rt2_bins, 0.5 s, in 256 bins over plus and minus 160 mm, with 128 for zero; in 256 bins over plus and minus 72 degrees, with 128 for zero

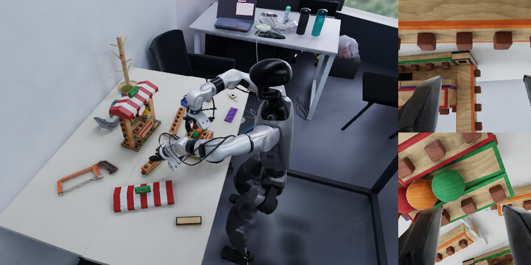R 313 46 150, 7 2 -100, 54 84 5, 41. L 436 179 75, 68 -22 -70, 30 95 0, 57. Camera 13 864 972, 23 -68 -70, -95 -31 0

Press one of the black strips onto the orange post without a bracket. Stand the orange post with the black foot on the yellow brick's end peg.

0 158 88 176 161 102 72 102 128 128 128 128 128 128 77
